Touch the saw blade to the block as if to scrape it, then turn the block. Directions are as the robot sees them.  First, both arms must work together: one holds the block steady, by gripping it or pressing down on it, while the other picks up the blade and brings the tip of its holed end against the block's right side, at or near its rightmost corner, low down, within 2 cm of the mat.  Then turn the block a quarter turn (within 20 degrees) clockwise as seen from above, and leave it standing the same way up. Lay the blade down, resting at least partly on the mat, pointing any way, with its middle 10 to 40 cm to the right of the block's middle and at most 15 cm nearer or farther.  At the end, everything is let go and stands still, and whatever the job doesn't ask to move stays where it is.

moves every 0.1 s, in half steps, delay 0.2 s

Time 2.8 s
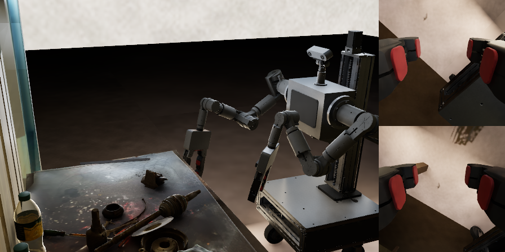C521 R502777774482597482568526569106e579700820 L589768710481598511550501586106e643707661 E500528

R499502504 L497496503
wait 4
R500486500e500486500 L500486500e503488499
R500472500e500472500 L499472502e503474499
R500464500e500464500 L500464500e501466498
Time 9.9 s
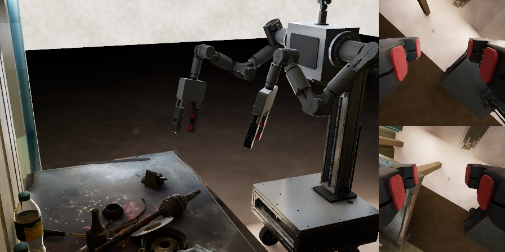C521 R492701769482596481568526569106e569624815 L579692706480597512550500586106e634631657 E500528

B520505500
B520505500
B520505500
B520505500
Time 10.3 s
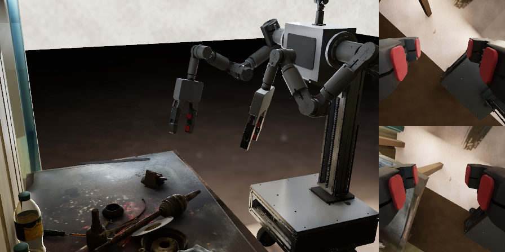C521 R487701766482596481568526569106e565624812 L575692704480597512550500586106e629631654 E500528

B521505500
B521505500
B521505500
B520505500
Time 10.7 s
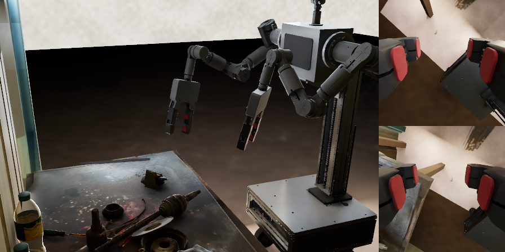C521 R482701764482596481568526569106e560624810 L570692701480597512550500586106e624631651 E500528

B520505500
B520505500
B520505500
B520505500
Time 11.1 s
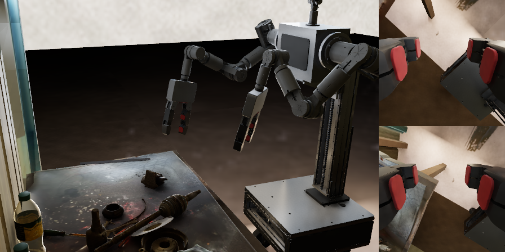C521 R478701761482596481568526569106e556624807 L565692698480597512550500586106e620631649 E500528

B520505500
B520505500
B520505500
B520505500
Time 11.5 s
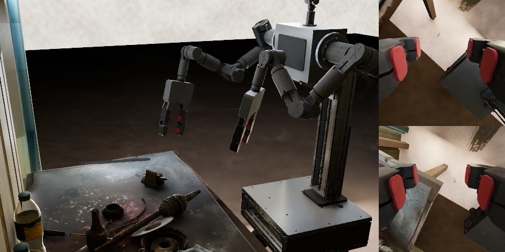C521 R474701758482596481568526569106e551624805 L561692696480597512550500586106e616631646 E500528

B520505500
B520505500
B520505500
B520505500
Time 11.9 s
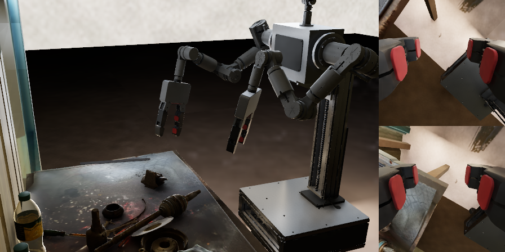C521 R470701756482596481568526569106e547624802 L557692693480597512550500586106e612631644 E500528

B520505500
B520505500
B520505500
B520505500
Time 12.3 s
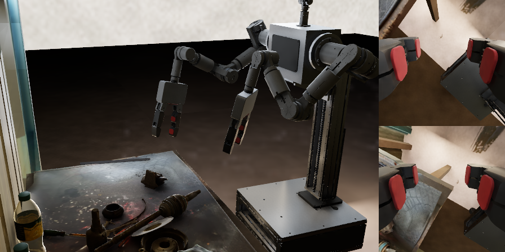C521 R465701754482596481568526569106e543624800 L553692691480597512550500586106e607631641 E500528

B520505500
B520505500
B520505500
B520505500
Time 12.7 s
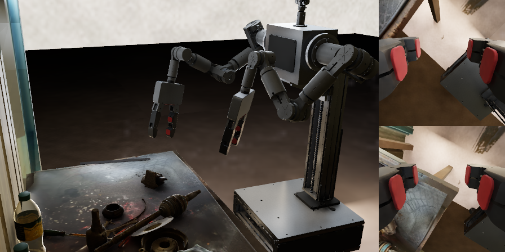C521 R461701751482596481568526569106e539624797 L548692688480597512550500586106e603631639 E500528

B520505500
B520506500
B520506500
B520505500
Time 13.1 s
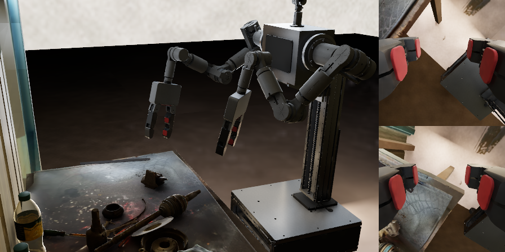C521 R457701749482596481568526569106e534624795 L544692686480597512550500586106e599631636 E500528

B520505500
B520505500
B520505500
B520505500
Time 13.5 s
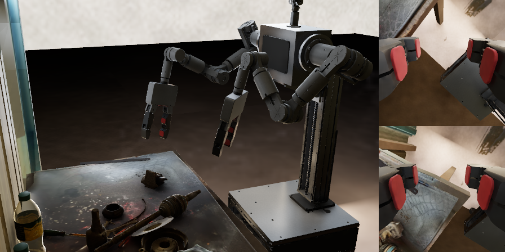C521 R452701746482596481568526569106e530624792 L540692683480597512550500586106e594631634 E500528

B521505500
B521505500
B521505500
B520505500
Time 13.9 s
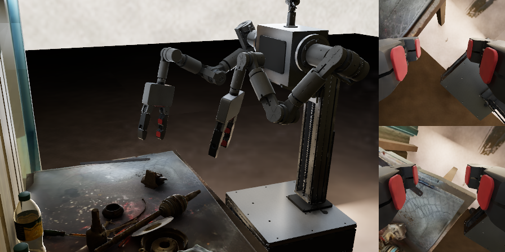C521 R448701743482596481568526569106e526624789 L535692681480597512550500586106e590631631 E500528

B520505500
B520505500
B520505500
B520505500
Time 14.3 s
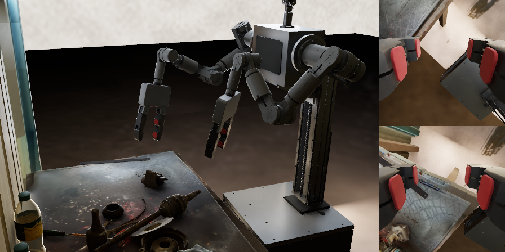C521 R443701741482596481568526569106e521624787 L531692678480597512550500586106e585631629 E500528

B520505500
B520505500
B520505500
B520505500
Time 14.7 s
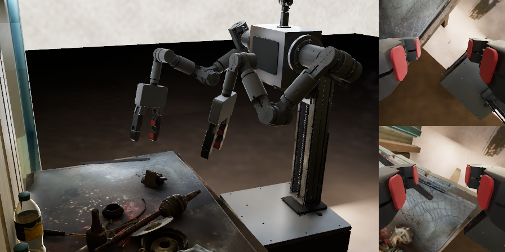C521 R439701738482596481568526569106e516624784 L526692675480597512550500586106e581631626 E500528

B520505500
B520505500
B520505500
B520505500
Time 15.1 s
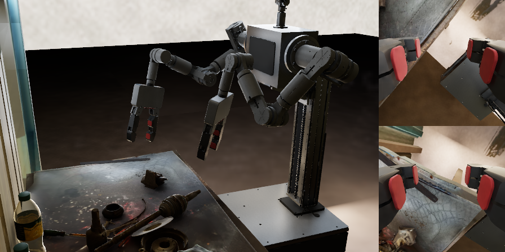C521 R434701735482596481568526569106e512624781 L521692673480597512550500586106e576631623 E500528

B520505500
B520505500
B520505500
B520505500
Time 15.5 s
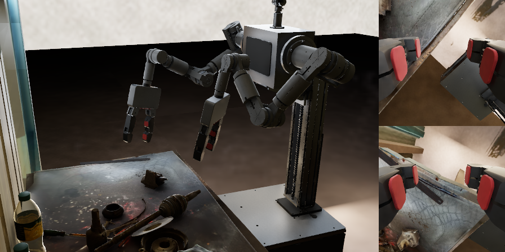C521 R430701733482596481568526569106e507624779 L517692670480597512550500586106e572631621 E500528

B520505500
B520505500
B520505500
B520505500
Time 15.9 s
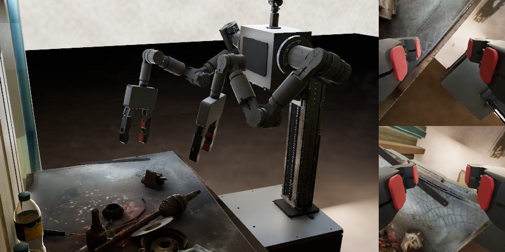C521 R425701730482596481568526569106e503624776 L513692667480597512550500586106e567631618 E500528

B520505500
B520505500
B520505500
B520505500
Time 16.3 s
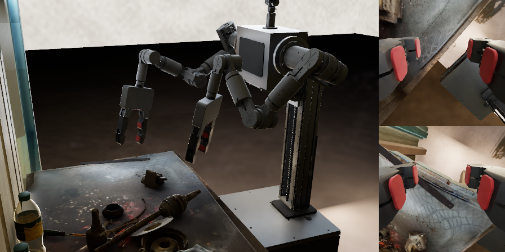C521 R422701728482596481568526569106e499624774 L509692665480597512550500586106e564631616 E500528

B520505500
B520506500
B520506500
B520505500
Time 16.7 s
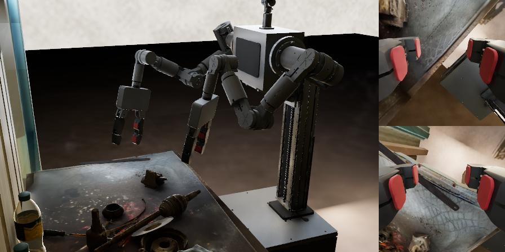C521 R417701726482596481568526569106e495624772 L504692663480597512550500586106e559631613 E500528

B520505500
B521505500
B521505500
B521505500
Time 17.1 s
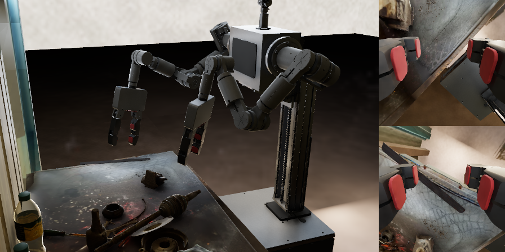C521 R413701723482596481568526569106e491624769 L500692660480597512550500586106e555631611 E500528

B520505500
B520505500
B520505500
B520505500
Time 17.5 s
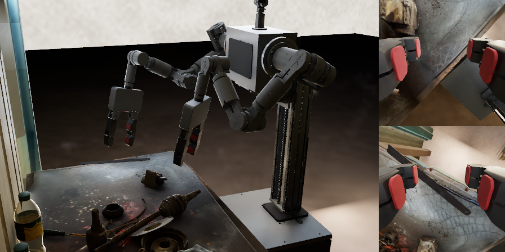C521 R408701720482596481568526569106e486624766 L495692657480597512550500586106e550631608 E500528

B520505500
B520505500
B520505500
B520505500
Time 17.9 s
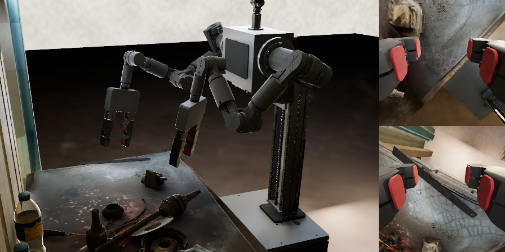C521 R404701717482596481568526569106e481624764 L491692655480597512550500586106e546631605 E500528

B520505500
B520505500
B520505500
B520505500
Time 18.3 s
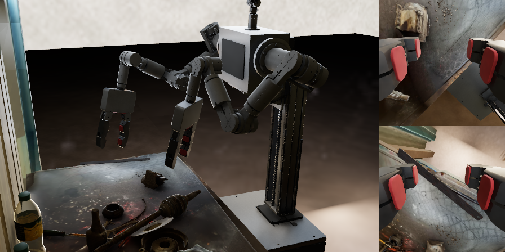C521 R399701715482596481568526569106e477624761 L486692652480597512550500586106e541631603 E500528

B520505500
B520505500
B520505500
B520505500
